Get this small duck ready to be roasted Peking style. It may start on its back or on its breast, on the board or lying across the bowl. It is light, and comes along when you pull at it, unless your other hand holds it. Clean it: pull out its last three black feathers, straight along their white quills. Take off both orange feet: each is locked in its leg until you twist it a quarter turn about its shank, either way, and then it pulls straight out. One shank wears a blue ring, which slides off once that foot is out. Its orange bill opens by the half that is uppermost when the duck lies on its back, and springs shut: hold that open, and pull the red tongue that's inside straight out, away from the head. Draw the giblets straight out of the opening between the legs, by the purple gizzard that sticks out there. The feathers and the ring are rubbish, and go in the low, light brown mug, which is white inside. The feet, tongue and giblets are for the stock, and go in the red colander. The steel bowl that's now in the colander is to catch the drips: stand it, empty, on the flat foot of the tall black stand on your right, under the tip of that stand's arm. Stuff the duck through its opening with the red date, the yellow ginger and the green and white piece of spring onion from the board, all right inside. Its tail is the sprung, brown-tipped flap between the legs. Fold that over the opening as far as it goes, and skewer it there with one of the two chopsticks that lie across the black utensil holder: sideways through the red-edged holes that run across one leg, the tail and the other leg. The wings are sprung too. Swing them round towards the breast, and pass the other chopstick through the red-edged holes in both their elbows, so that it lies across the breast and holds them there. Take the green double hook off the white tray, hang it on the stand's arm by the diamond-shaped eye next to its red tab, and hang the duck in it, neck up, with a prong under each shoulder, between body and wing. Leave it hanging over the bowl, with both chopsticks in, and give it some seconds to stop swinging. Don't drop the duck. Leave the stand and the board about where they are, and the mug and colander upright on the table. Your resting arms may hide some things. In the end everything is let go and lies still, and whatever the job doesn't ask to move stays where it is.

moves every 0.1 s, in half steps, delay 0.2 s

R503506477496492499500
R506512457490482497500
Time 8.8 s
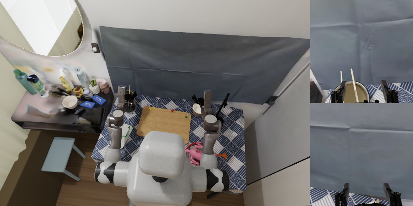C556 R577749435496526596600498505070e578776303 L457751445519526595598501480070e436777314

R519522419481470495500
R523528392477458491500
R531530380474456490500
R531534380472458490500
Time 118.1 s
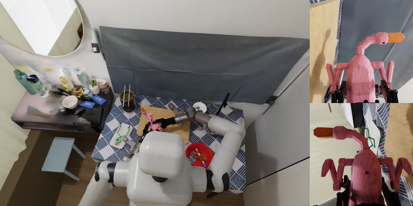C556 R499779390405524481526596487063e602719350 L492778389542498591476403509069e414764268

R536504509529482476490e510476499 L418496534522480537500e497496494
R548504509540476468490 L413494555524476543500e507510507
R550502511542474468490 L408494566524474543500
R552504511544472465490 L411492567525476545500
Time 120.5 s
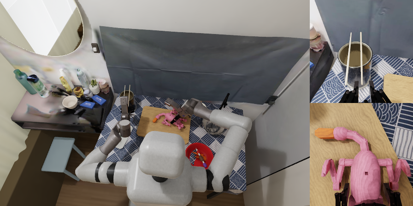C556 R536801415473594520561501580069e603701351 L454765423498546589600500502020e404763313

L498504500
L498504500
L498504500
L500504500
L500504500
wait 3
R505480495 L484502498
R511460490 L467502499
R520432485503500506500 L450504505
R527414476507496509500 L445506512500502500500
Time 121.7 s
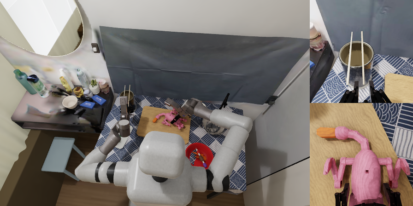C556 R537797414473594520560500580069e606698348 L451765423498547588600500502020e402761312

R537412464521490517500 L462516528
R540420454530486524500e606504382 L480522541e508506513
R545466451527492531460e597538375 L497520537e519512518
R539498460526496539460 L500516526
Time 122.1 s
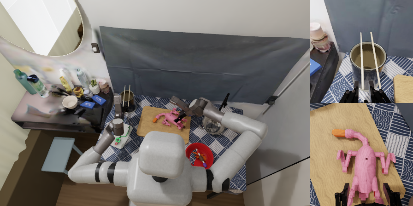C556 R543781408462587530554495584069e619696334 L444768429499547589600500501020e398758310

R539544464522502539470 L500508514
R542572468518508540490 L501502504
R542584470516510540500 L502498500500500500480
R547586473516510538500 L502498500500500500480
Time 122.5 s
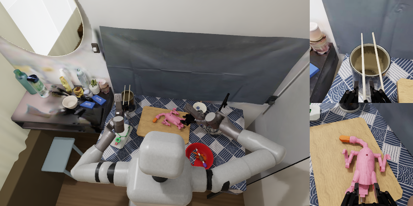C556 R549783403439565546554493584029e631704316 L444770432499547588600500501020e400760312

R542582472513508533500 L502498500500500500490
R538578472510506529500
R525558480505504520500
R518548483501502510500e495534505
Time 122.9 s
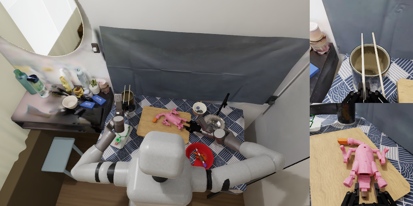C556 R556794400427539556560496580029e632713312 L444770432499547588600500502004e400760313

R507522491e497522496 L502470500
R505514493 L502440500
R504506497 L499446504
R504504497 L499474504
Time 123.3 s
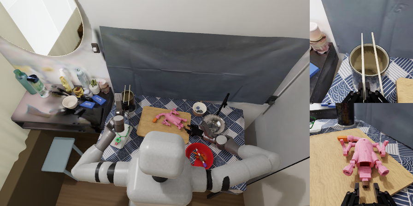C556 R558800398426535557560498580029e631717313 L445766431499548587600500501004e400760314

R502504498
R502504498
R502504498
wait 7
R489512510498502502500 L521504493504504497496
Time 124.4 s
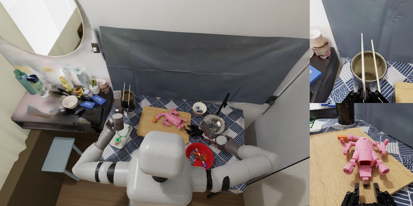C556 R558800398426535557561499580029e631718314 L444762432499547588600500501004e401760315

R477524520 L541506488507508495496
R469524521 L585516472512516488496
R471518520 L614520461518522485496
R484508512 L631530453518526483496
R495502505 L629530453518526483496
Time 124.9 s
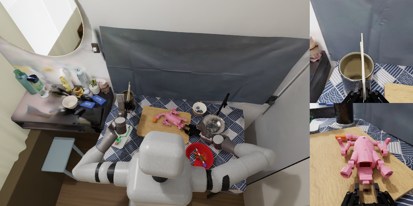C556 R553805402426535557561500579029e629720318 L459763428510537592599494492004e401761311

R500500502498500500471 L630530451516526484496
R500500500498500500471 L628530449516526484496e532528473
R500498500500500500483 L617534445512526484496e530526471
R500498500500500500486 L605542440506524485496
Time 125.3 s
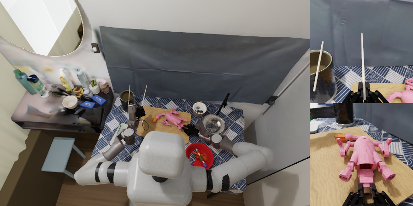C556 R552805402426535557561500579015e628721320 L484766419530520593595485472004e405765306

R500498502500500500486 L587544433498524486496
R500498502500500500486 L578546424494524485496
R500496500495500493490 L560550414486522486496
R500492500488500484490 L549558408480522487496
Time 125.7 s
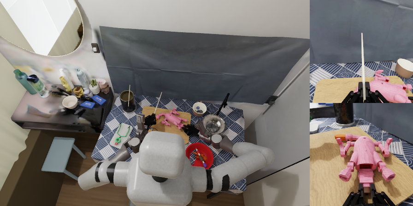C556 R552805402426535557561500579015e628720320 L503772406548514587587475457004e407767300

R500486502480500473490 L534558398474524486496
R500482502473500464490 L521562392468524486496
R498476502472500460490 L510564387464522489496
R497472505472498460490 L507564384462524491496e459458457
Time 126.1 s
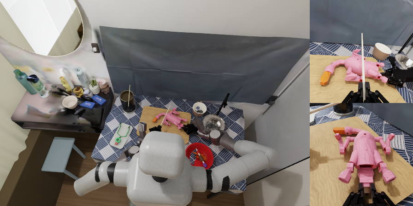C556 R553804402435557550561501579015e629714320 L511784387563523574575458449004e403764293

R493472507472498462490 L505558394467522493496e467462464
R491474509472498462490e473476552 L499552409471518492496
R489476510472498460490e463478564 L499538436479512495496
R487476510472498462490 L499526462488508498496
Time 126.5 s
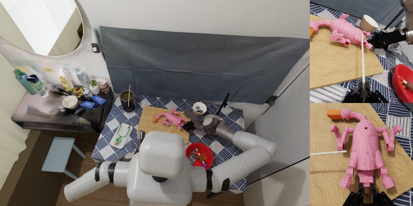C556 R553801402456583534562501579015e626707326 L513795366575534556564440451004e396757287

R486478512472498460490 L499512482494504499496
R486480512472498460490 L497508492
R484482514472498460490 L499504496
R484484514470498460490 L499504496
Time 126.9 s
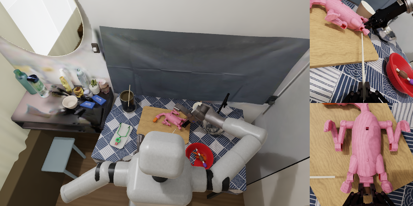C556 R552798403483598513562500579015e613701342 L513798361577536552561437453004e394754286

R484488514470498462490e362452577 L500502498
R486490514472498460490e335444564
R492490513481498468490
R495494511489498477490
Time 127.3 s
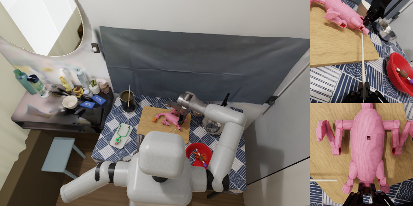C556 R549795404510599490562502578015e590695356 L513798361577536552561437453004e394754286

R503498506494500489490
R505498505499500494490
R507500503
R507500503
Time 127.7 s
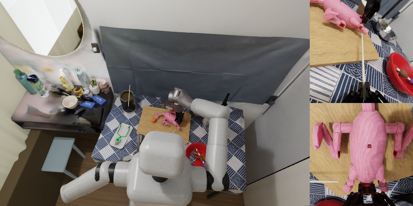C556 R547795405519597484561501579015e575691360 L513798361577536552561437453004e394754286

R507500503
R507500503
R507500503
R507500503
R507500503 L501498504
R505500503 L499496510
R505500503 L500494516
R505500503 L500494514500500502496
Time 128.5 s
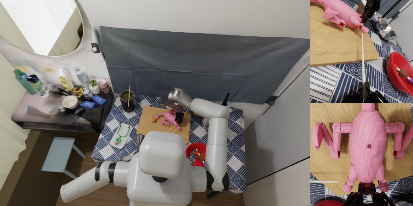C556 R547795405519597484561501579015e575691360 L513798361577537552561437453004e394754287

R504500501 L500494514
R504500501 L500492514
L500492514
L504496514
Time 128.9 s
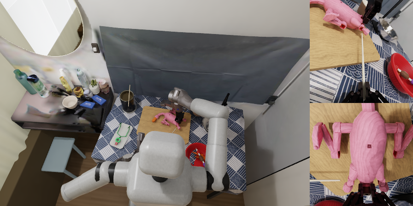C556 R547795406519597484561500579015e575691360 L512797363577538551562437453004e394755288

L508498515
L510500515
L510500515
L510500513
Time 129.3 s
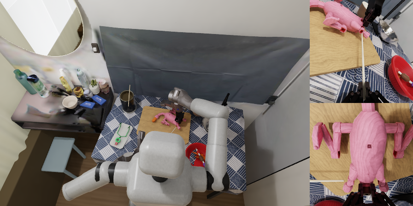C556 R548795406519597484561500579015e575691360 L514797366577537551562437453004e396757289

L510500515
L505500509
L505498509
L508500511
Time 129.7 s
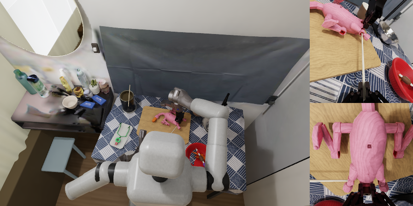C556 R548795406520597485561500579015e575691360 L515797368577537551562437453004e398759290

L510500513
L510500513
L510500513
L510500515
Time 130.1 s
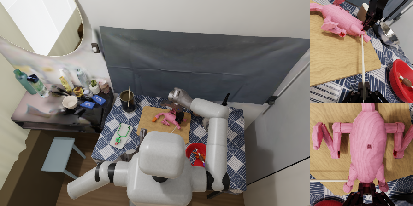C556 R548795406520597485561500579015e575691360 L517797370577537551562437453004e399761291

L510500515
L510500515
L508500511
L507500509
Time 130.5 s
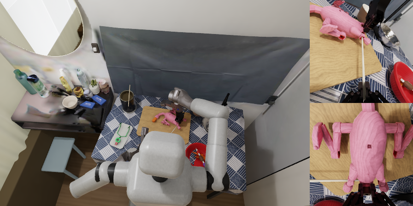C556 R548795406520597485561500579015e575691360 L519797372577537551562437453004e401763293

L510500511
L510500513
L510500515
L510500515
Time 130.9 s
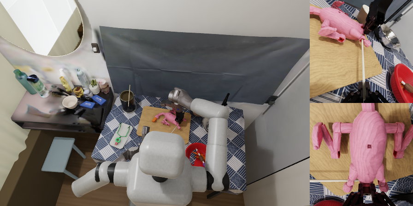C556 R548795406520597485561500579015e575691360 L520797374577537551562437453004e403764294

L510498513
L510500513
L510500513
L510500515
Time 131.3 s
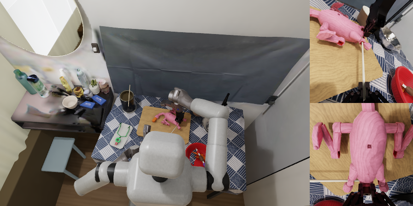C556 R548795406520597485561500579015e575691360 L522797377577537551562437453004e406766296

L512500514
L510500513
L510500513
L510500513
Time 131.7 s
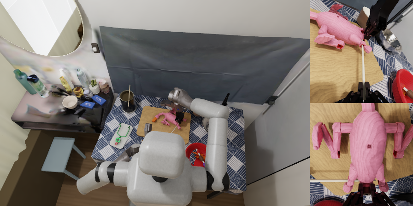C556 R548795406520597485561500579015e575691360 L524797379577537552562437453004e408768298

L510500513
L507500509
L507500509
L510500511
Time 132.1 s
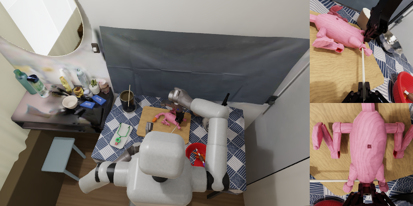C556 R548795406520597485561500579015e575691360 L526797381577537552562437453004e410769299

L510500513
L510500513
L510500515
L512498514
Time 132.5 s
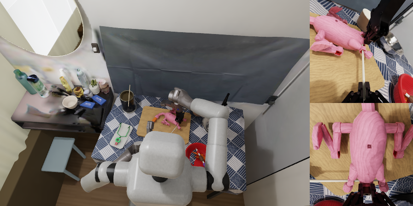C556 R548795406520597485561500579015e575691360 L527797383577537552562437453004e412770301

L510498513
L510500513
L510500513
L510500515
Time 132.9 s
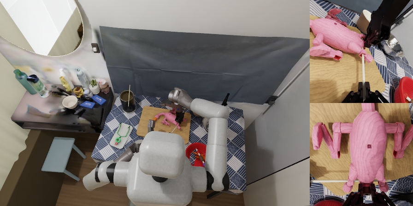C556 R548795406520597485561500579015e575691360 L529797386577537551562437453004e414771303

L510500513
L510500513
L512498512
L510498511
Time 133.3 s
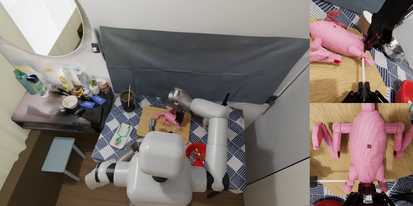C556 R548795406520597485561500579015e575691360 L531797388577537552562437453004e416772304

L510500511
L510500513
L510498515
L510498513
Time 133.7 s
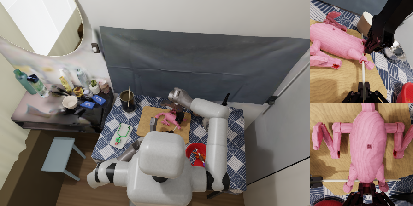C556 R548795406520597485561500579015e575691360 L533797390577537552562437453004e418773306

L510498513
L508498511
L505498507
L503498504
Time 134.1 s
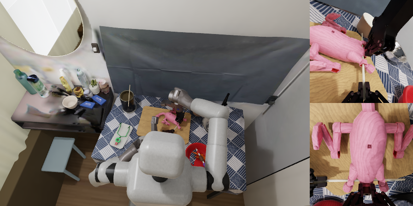C556 R548795406520597485561500579015e575691360 L534797392577537551562437453004e420773308

hold
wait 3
R498500498500500500514 L500498502500500500516
R498500498500500500512 L500498502500500500516
R498500500500498500510 L500500500500500500513
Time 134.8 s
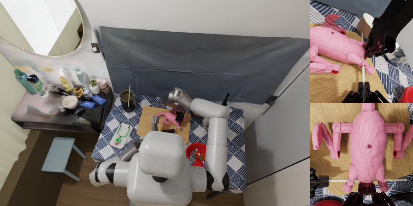C556 R548795406520597485562500579016e575691360 L535797392577537552562437453006e420774308

R500498502
R502478502 L482492488
R503456504 L465484479
R506452515514498516500 L431476500497492510500
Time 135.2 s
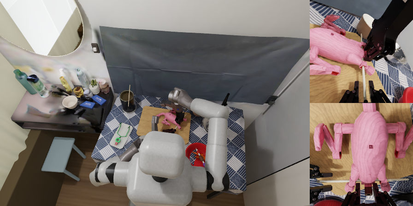C556 R547794405519597484561501579025e577690359 L534796392577537552562437453019e419773308

R511462523525498531500 L407472526497484521500
R513472522528498542500 L396460551501480524500
R509478523531496546500e625496440 L393460560502480526500
R513482522531496548500e620512432 L390458566500480528500
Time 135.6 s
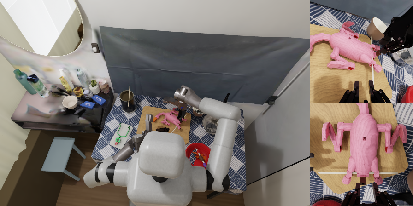C556 R549787409502600498559501581025e591686353 L517792395567547557573444460019e413770306

R515482522533498548500 L391456568500478528500e505500523
R516486524533498548500 L391452568504478528500e511502523
R513492522531498546500 L396452564504478526500
R506504529531502546500 L393450556508476527500
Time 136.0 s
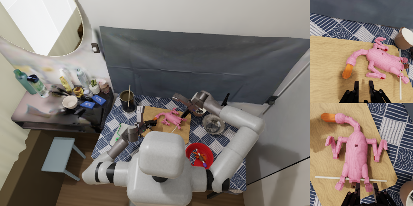C556 R550783414467592521556501583025e612691341 L495785408547559565588461473019e412769311

R497512537531504546500e544572457 L394446550514476526500
R488528544531506544500e523580480 L392444536518476528500
R481538553531510544500 L387442528520474529500
R479546548526510537500 L404448520520478527500
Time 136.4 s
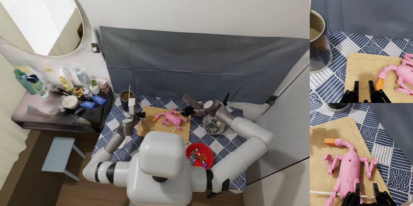C556 R548783423439568541556500583025e622702333 L473775418522561577597481487019e411767314

R478546544523510531500 L415454516518480524500
R484534531515506522500 L443470508512486514500
R492528517508504513500 L462480505507492509500
R497512510505502505500 L482494501503496506500e505504493
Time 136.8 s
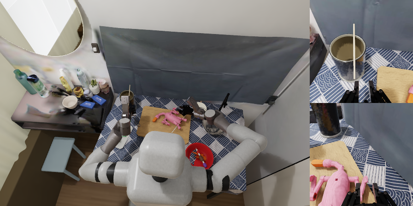C556 R544790432429544555561499579025e620714335 L456766422501552585600497500019e407765314

R499504504 L492498501e507508495
hold
hold
hold
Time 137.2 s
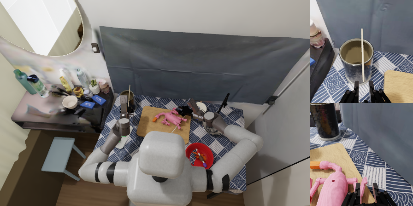C556 R544791433428541556561499579025e617718337 L454765422498551586600500502019e407765314

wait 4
R489516510498500502500 L499508510
R476532518 L499518520
R468536517 L498524531
R470528516 L499526535
R484512512 L498520531
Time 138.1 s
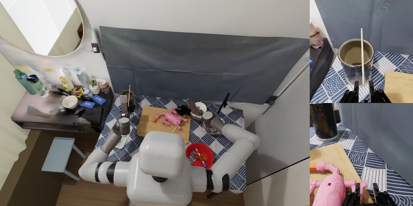C556 R539796436428541556561500579025e615720340 L454768426499551586600500502019e408765315

R495504505 L499514522e511506506
R500500500500502502474 L500506512e512508500
R500502498500500502474 L501502504
R500502498498500502486 L500500500500500500480
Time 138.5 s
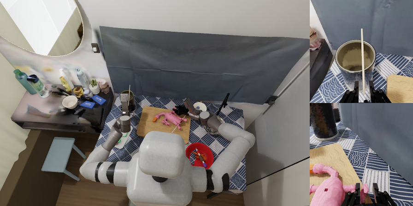C556 R538796438428540556562500579011e612722341 L454771430498551586600500502019e409765316

R500502498498500500493 L498500500500500500480
R500502498500500500493 L498500500500500500490
R500502498500500500493
hold
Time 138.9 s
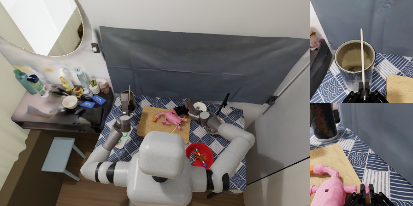C556 R538796437428540556562501579008e612722342 L454771430499551586600500502003e409766316

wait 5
R498502500493500493493 L505474493500504498498
R498502500488500486493 L512448488499508494498
R496500503482498474493 L537472464500524484498
R496500503477498469493 L562512439498540474498
R494498503475498467493 L565546420494546473498
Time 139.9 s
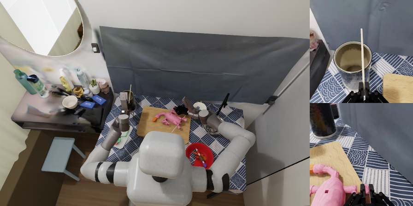C556 R537797438432551553562501578008e611718343 L458765427510551585599493492003e406764313

R494498503475498467493 L561550418494544473498
R494498503477498465493e462470532 L561552418492544473498
R494500503477498465493e454474533 L563552418492546473498
R492500503475498467493 L561554420492544473498
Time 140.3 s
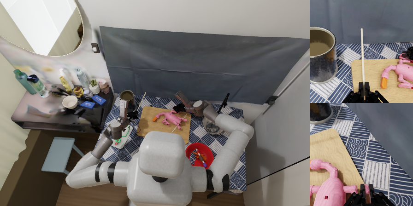C556 R537797438447574541562501578008e605710349 L474773411549547573587471460003e394756301

R493502505475498467493 L561556420492544473498
R493502505475498467493 L559556417488536475498
R495502505477498467493 L550558414482528476498
R495502507477498469493 L543556405473512480498
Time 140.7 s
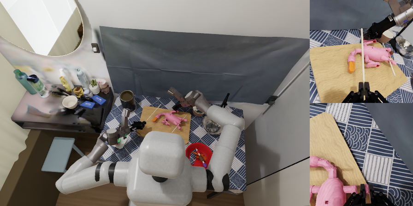C556 R536797439466591525562501578008e591706356 L487782394578537551563453438003e389750293

R495502507477500469493 L532558400465496485498e512504440
R495500509484500476493 L528548397464488489498e515500425
R495498509492500485493 L518542402464484491498
R501498506497500492493e476516501 L512528430473486494498
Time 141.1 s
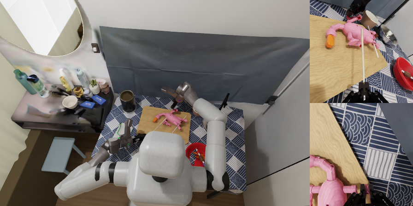C556 R535798439485598510562502579008e574705362 L494793375583538542556434449003e390749286

R503498506 L510518454483490496498
L506504483493496497498
L503500493
hold
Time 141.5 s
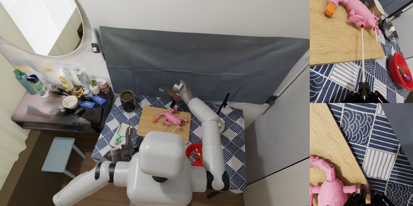C556 R535798440489599508561500579008e568707362 L496798365581541542557427463003e392748277

hold
hold
hold
hold
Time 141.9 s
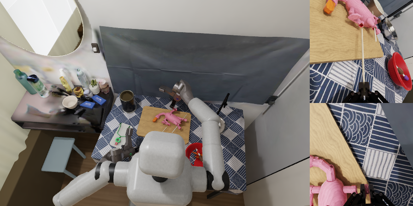C556 R535798440489599508562501579008e568707362 L496797365581541542556426463003e392749277

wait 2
L505500505
L508500511
L510500513500500502498
L510500513
L507500507
L507500507
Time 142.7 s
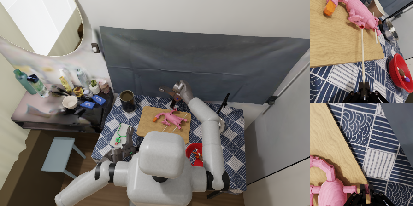C556 R535798440489599508562501579008e568707362 L497797367581541542557427463003e393751278

L509502509
L510500511
L510500513
L510500513
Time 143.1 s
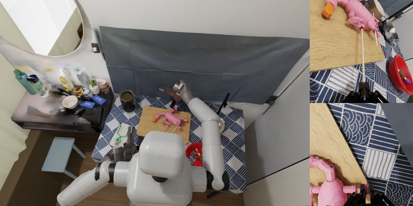C556 R535798440488599508562501579008e568707362 L499798369581541542557427463003e395753280

L512500512
L512500512
L510500511
L507500507
